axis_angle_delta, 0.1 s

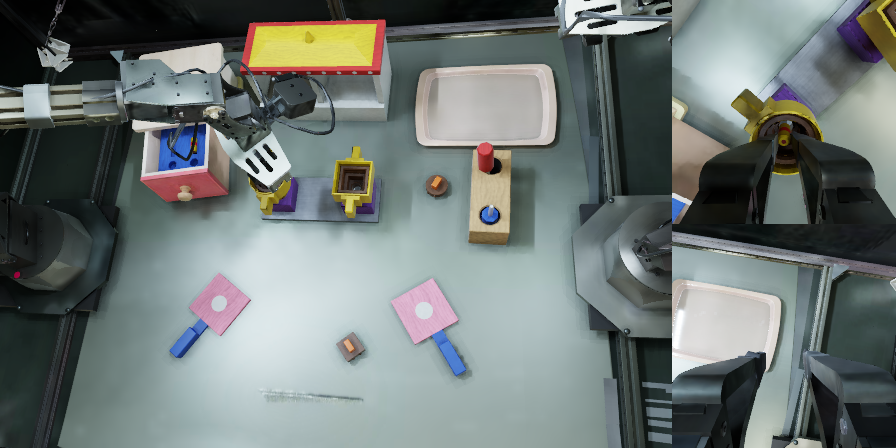R 244 -377 222, 42 7 -90, 16 -99 0, 26. L 112 82 96, 2 -3 -100, -74 -68 1, 10. Camera -241 -192 854, 33 20 -92, 7 -98 -18

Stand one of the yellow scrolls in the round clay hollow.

right position: 0.0 0.0 0.0; rotation: 0.23 -0.90 0.38 0.1; gripper: 2.6
left position: -0.2 0.1 -0.2; rotation: 0.91 0.26 -0.32 0.4; gripper: 0.0
